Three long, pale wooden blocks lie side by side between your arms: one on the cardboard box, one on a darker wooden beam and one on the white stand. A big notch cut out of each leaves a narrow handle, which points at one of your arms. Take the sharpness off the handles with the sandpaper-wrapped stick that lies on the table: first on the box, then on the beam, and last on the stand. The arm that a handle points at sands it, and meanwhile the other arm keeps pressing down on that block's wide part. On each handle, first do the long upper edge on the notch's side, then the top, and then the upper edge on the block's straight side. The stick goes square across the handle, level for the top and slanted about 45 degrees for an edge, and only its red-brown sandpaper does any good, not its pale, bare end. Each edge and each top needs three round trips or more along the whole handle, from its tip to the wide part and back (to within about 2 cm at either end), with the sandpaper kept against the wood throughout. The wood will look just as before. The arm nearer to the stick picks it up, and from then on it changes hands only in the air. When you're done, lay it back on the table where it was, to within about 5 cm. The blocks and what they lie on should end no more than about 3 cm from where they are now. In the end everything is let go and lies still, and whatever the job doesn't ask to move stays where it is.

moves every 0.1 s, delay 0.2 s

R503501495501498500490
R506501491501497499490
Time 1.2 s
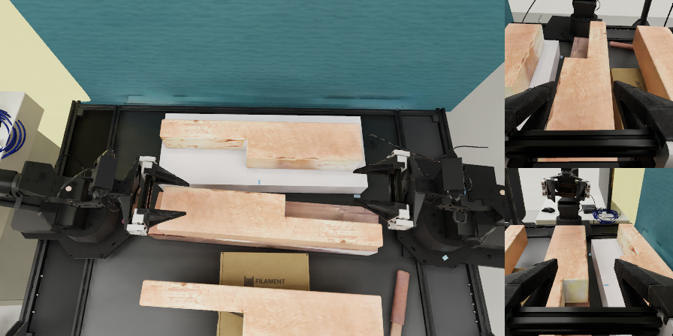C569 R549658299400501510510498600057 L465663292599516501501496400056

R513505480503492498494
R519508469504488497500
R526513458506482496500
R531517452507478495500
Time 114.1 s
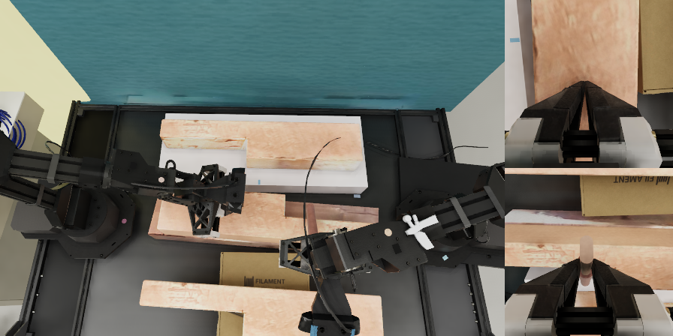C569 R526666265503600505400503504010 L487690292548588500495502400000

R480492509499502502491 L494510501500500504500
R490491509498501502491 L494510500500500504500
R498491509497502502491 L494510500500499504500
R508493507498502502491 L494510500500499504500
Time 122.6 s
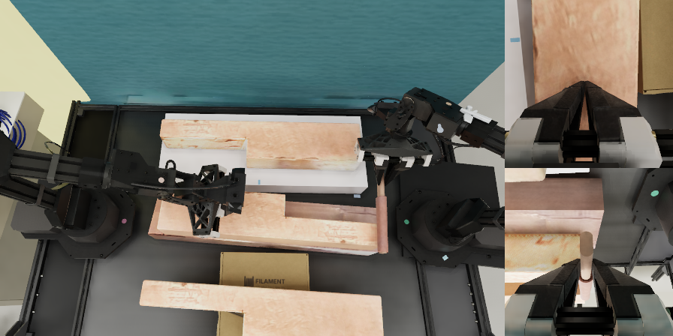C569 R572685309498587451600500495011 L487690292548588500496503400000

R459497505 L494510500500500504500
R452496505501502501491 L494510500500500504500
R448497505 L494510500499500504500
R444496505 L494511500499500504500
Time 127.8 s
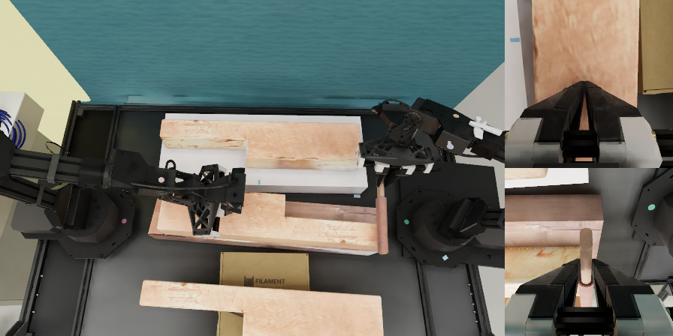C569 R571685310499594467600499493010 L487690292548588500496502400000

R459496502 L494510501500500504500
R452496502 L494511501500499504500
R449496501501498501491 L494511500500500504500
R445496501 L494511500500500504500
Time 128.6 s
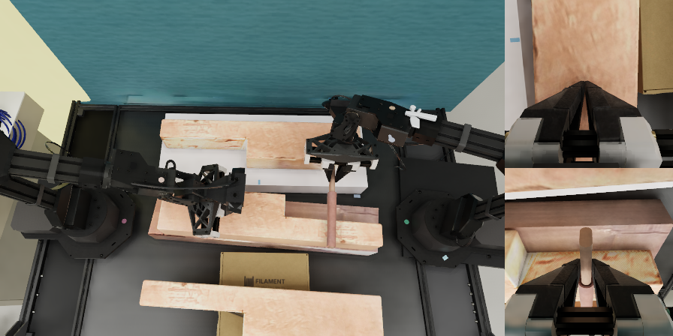C569 R540686313500595470600498493010 L487690292548588500496502400000

R456493500 L494511500500500504500
R463492499502498502491 L494510500500499504500
R469491498 L494511500500500504500
R480491497502498501491 L494511500500500504500
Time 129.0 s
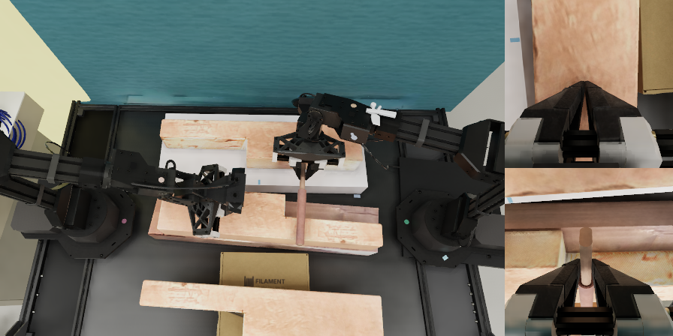C569 R524686314500596471600498493010 L487690292548588500496502400000

R488491496503498501491 L494511500500499504500
R499491495503498501491 L494510501500499504500
R507491494503498502491 L494510500500500504500
R518492494503499502491 L494510500500500504500
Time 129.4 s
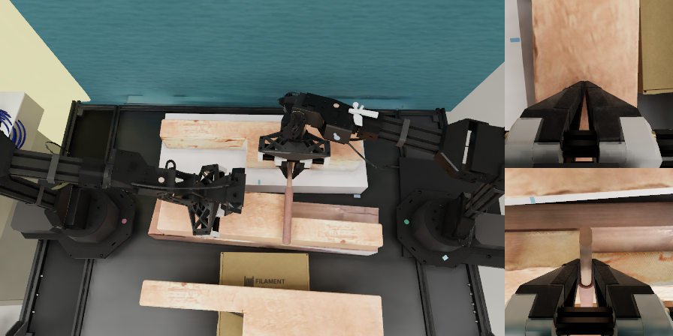C569 R519685314500596473600498493010 L487690292548588500496502400000

R528491493503498502491 L494510501500499504500
R538492494502498502491 L494510500500499504500
R544493494502498502491 L494510500500500504500
R549494495502499503491 L494511500500500504500
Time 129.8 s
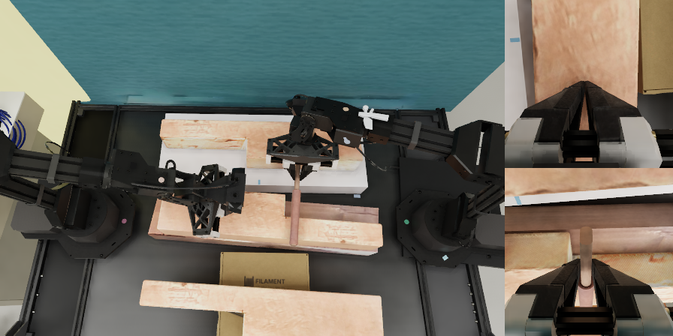C569 R527686312501597475600497493010 L487690292548588500496502400000

R553494495502499503491 L494510501500499504500
R555494496502499502491 L494511501500499504500
R555496495 L494510500500500504500
R553497495 L494512500500500504500
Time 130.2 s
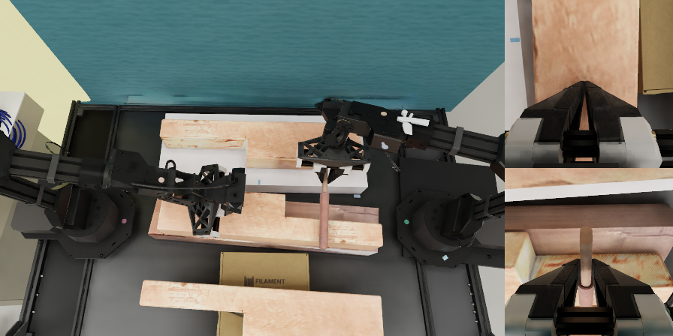C569 R545685312500597476600498493011 L487690292548588500496502400000

R551498495 L494510500500500504500
R546499495 L494511500500499504500
R541499495501498501491 L494510500500500504500
R532499496 L494510500500500504500
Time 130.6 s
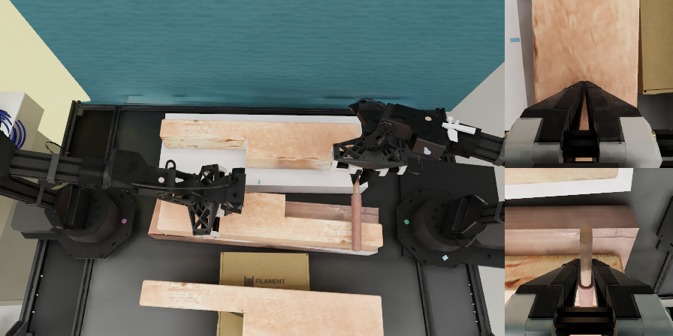C569 R562685311499597477600499493011 L487690292548588500496502400000

R525500497502499500491 L494510500500499504500
R516500497 L494511501500499504500
R508499498502498500491 L494511501500500504500
R497498498502498500491 L494510500500500504500
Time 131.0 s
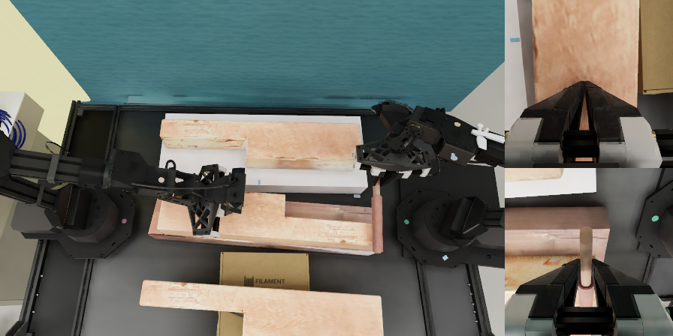C569 R571685310499598479600500493010 L487690292548588500496502400000

R489499499 L494510501500499504500
R477499500502498499491 L494510500500499504500
R467498502 L494510500500499504500
R458496502502498501491 L494510500500500504500
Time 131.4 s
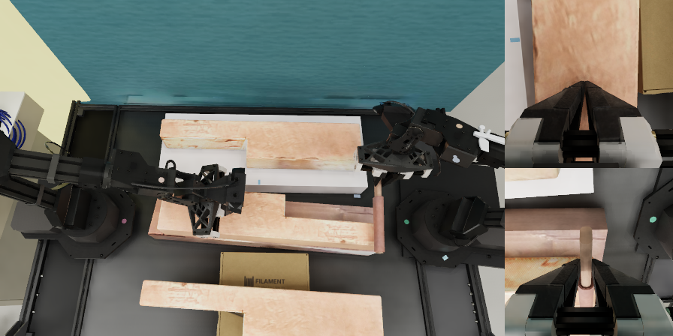C569 R569685310500598480600499493010 L487690292548588500496502400000

R453496502 L494510500500500504500
R448496502 L494510500500500504500
R446497502 L494511501500500504500
R444496501502498501491 L494511500500499504500
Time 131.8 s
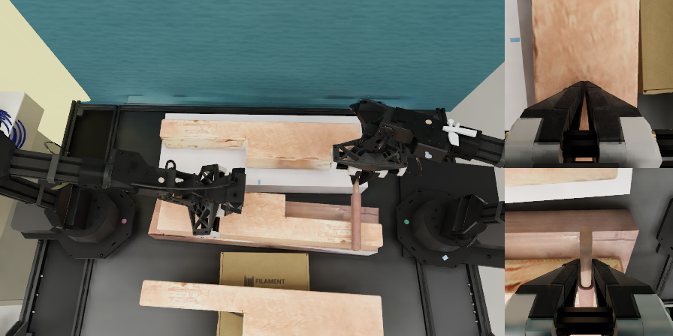C569 R554685311500598481600499493010 L487690292548588500496502400000

R444495501502498501491 L494510501500499504500
R447494501502498502491 L494510500500500504500
R450494501 L494510500500500504500
R457493500 L494511500500500504500
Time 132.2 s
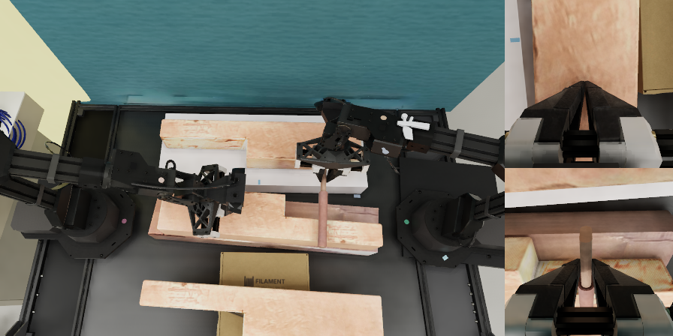C569 R535686313500598482600498493010 L487690292548588500496503400000

R462492499 L494511500499499504500
R472491498502498501491 L494511500500499504500
R478491498503498501491 L494511501500500504500
R490491497503498501491 L494510500500500504500
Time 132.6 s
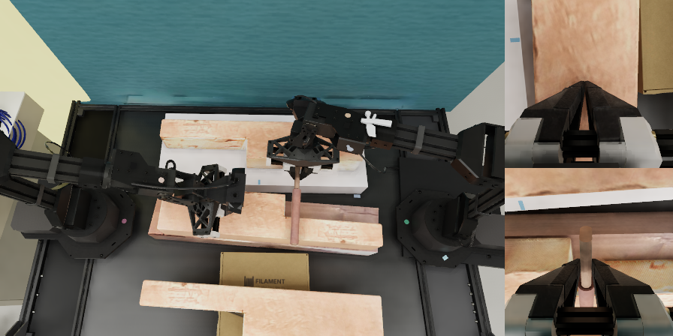C569 R522686314500599483600498493010 L487690292548588500496502400000

R497492496503498502491 L495510501500499504500
R508491496503499502491 L494511500500500504500
R517491495503499502491 L494511500500500504500
R529492493502498502491 L494510501500499504500
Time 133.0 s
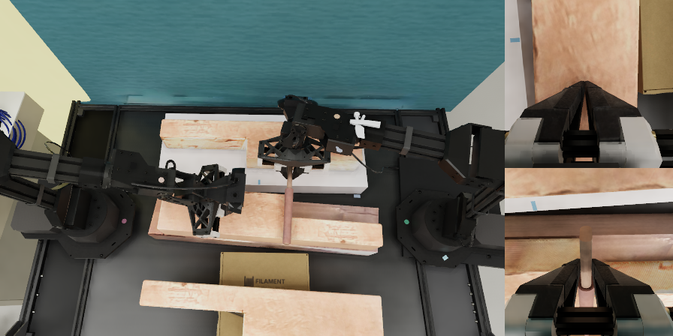C569 R520686314501599485600498493010 L487690292548588500495502400000

R536492493502498502491 L494511501500499504500
R544492494502498502491 L494510500500500504500
R549493495502498502491 L494511501500500504500
R553493496502498503491 L494510500500499504500
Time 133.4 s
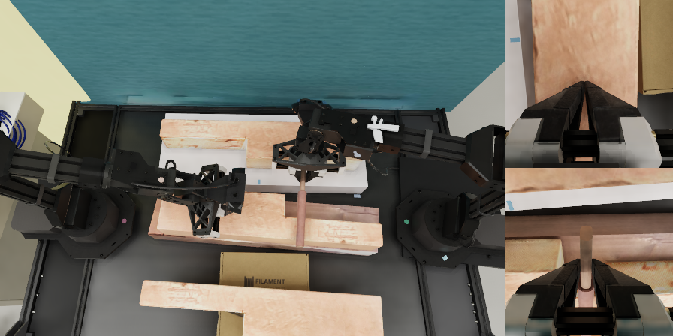C569 R531686312502599487600497493010 L487690292548588500495502400000

R555495496502499502491 L494510500500499504500
R555496495 L494510500500500504500
R554498495 L494510500500500504500
R550498496 L494511500500500504500
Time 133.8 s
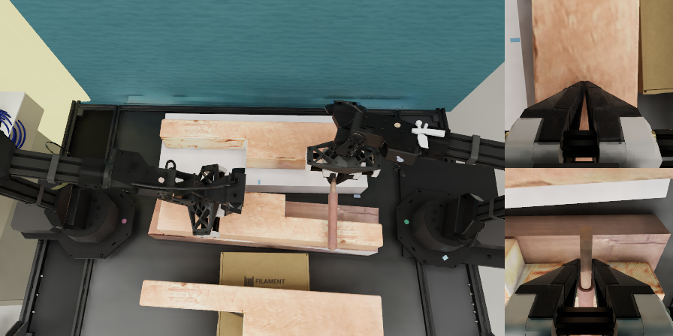C569 R550685311501599488600498493011 L487690292548588500495503400000

R547499496 L494511500500499504500
R540500496502498501491 L494510500500499504500
R534500496 L494511500500500504500
R524501497 L494510500500500504500
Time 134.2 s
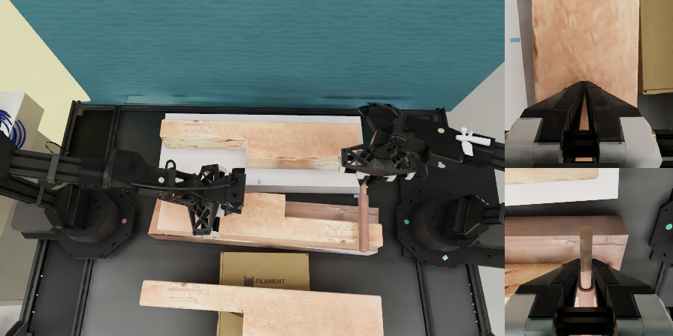C569 R566685310500599489600500493011 L487690292548588500496503400000

R517501498 L494510500500500504500
R509500499 L494510500499499504500
R506499499501499499491 L494510500500500504500
R503499499 L494510500500500504500
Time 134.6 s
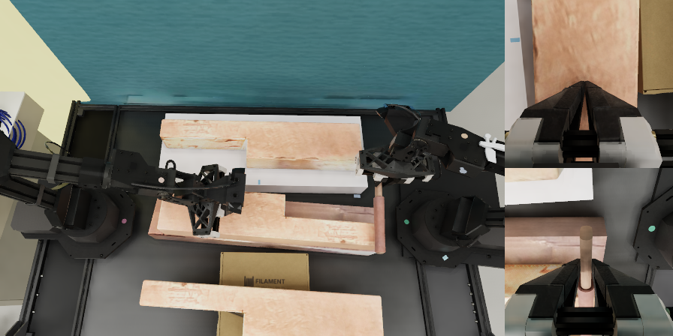C569 R572685310499599490600500493010 L487690292548588500496503400000

R502499499 L494510500500500504500
L494511501500499504500
L494510501500499504500
L494511500500500504500
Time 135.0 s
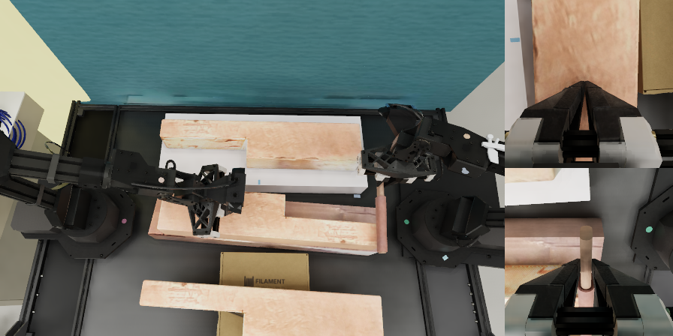C569 R573685310500600491600500494011 L487690292548588500496502400000

L494511500500500504500
L494511500500500504500
L494511500500499504500
L494511500500500504500
L494511500500500504500
L494511500500499504500
L494511500500499504500
L494511501500500504500
R499498499 L494511500500500504500
R497495499 L494511500499499504500
R495488497502499499491 L494510500500500504500
R492482497505498497491 L494511500500500504500
R491478492510496495491 L494510501500500504500
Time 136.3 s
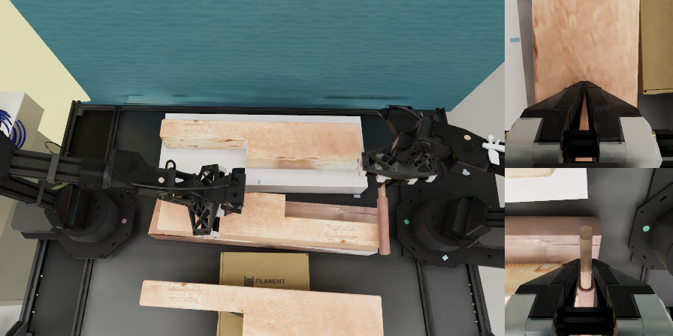C569 R573684309501600491600498495010 L487690292548588500496502400000

R491477488514495493491 L494511500500500504500
R491474483520494493491 L494510500500500504500
R491472482524494493491 L494510501500499504500
R490470480527496496491 L494510500500500504500
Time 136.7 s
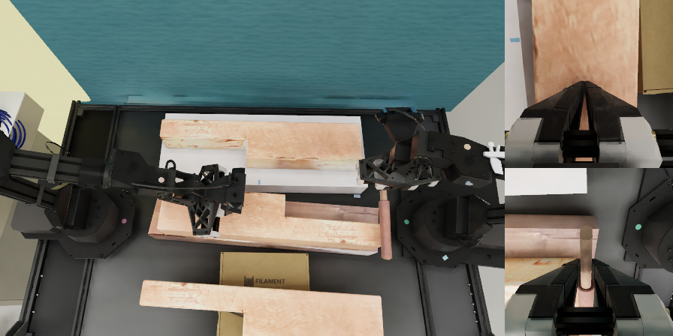C569 R571677304510599507600490499010 L487690292548588500496502400000

R489469480529498499491 L494510500500500504500
R489469480530499504491 L494510501500499504500
R489470481529500507491 L494511500500499504500
R491474485525502509491 L494512500500500504500
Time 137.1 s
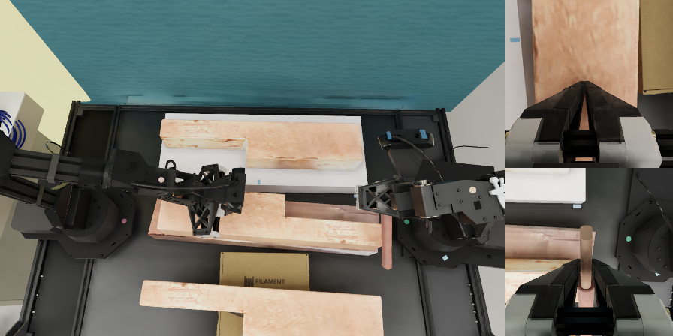C569 R568667296512591541599487500011 L487690292548588500496502400000

R492478488521503509491 L494510501500500504500
R498486495514503507491 L494511500500499504500
R502493500509502505491 L494511500500500504500
R506498504505502503491 L494511500500500504500
